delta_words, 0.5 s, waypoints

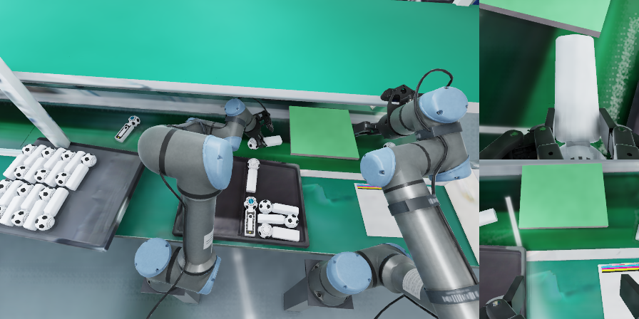R 438 621 534, 3 88 48, 100 1 -8, 87. L 132 947 762, 46 87 16, 24 5 -97, 42. Camera 1039, 2 82 57, 100 -2 0

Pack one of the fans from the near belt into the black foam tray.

R open 1 L right 79 up 14 near 117 tipaway 3 cw 20 tipleft 1 close 40
